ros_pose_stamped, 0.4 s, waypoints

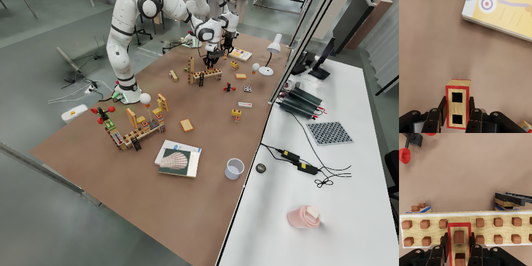R 415 -15 127, -1 0 -100, -63 -78 1, 32. L 419 365 71, 0 0 -100, 98 22 0, 33. Camera 865 -1173 860, -23 55 -80, 89 46 6
right_pose: {position: {x: 0.4148, y: -0.0151, z: 0.1265}, orientation: {x: 0.943, y: -0.334, z: -0.004, w: 0.003}}
right_gripper: {position: 0.0315}
left_pose: {position: {x: 0.4194, y: 0.3646, z: 0.0706}, orientation: {x: 0.626, y: 0.779, z: -0.003, w: 0.000}}
left_gripper: {position: 0.0327}

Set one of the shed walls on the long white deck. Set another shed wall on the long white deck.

right_pose: {position: {x: 0.4146, y: -0.0157, z: 0.1192}, orientation: {x: 0.944, y: -0.330, z: -0.005, w: 0.002}}
right_gripper: {position: 0.0002}
left_pose: {position: {x: 0.4197, y: 0.3645, z: 0.0706}, orientation: {x: 0.626, y: 0.780, z: 0.002, w: 0.000}}
left_gripper: {position: 0.0000}
